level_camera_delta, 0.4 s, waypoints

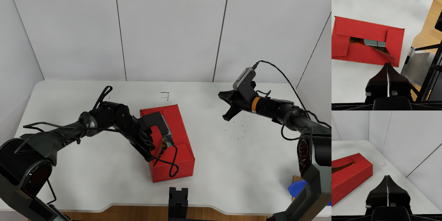R 195 758 658, -64 43 64, 62 -21 75, 0. L -47 806 483, 39 92 10, 36 -5 -93, 0. Camera 980, 0 79 62, 100 0 0

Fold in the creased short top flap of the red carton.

R500501500500499500500 L522514493500500501500
